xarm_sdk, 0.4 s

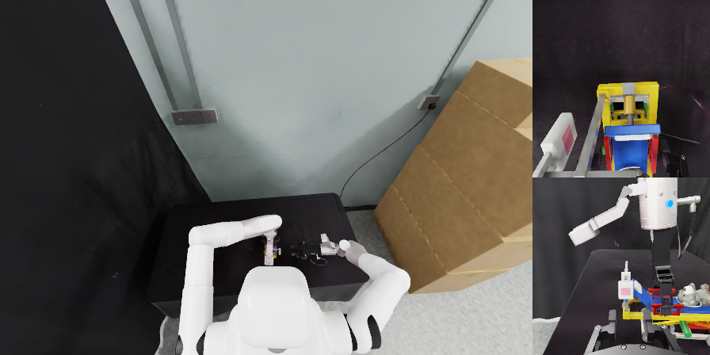R 379 -137 126, 4 100 -1, 100 -4 3, 32. L 455 -19 85, 14 -1 -99, 10 100 0, 69. Camera -58 14 1181, 67 -3 -74, -7 -100 -3
right.set_servo_cartesian([379.5, -136.5, 126.0, 110.1, -88.2, 157.4])
right.set_gripper_position(390)
left.set_servo_cartesian([454.5, -19.3, 85.2, 179.9, 8.0, 174.3])
left.set_gripper_position(834)

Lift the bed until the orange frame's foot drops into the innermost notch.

right.set_servo_cartesian([379.6, -136.4, 126.3, 108.2, -88.2, 159.3])
right.set_gripper_position(380)
left.set_servo_cartesian([454.6, -18.3, 68.8, 179.9, 7.9, 174.4])
left.set_gripper_position(850)
